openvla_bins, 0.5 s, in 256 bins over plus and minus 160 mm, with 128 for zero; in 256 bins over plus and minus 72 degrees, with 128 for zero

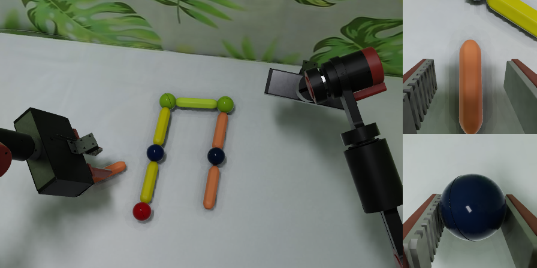R 198 -83 1012, 12 -5 99, 97 22 -11, 34. L -189 52 943, 48 17 86, 43 81 -40, 42. Camera 932, 0 -45 -90

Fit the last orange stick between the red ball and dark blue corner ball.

128 128 128 128 128 128 0 129 134 140 128 128 128 145
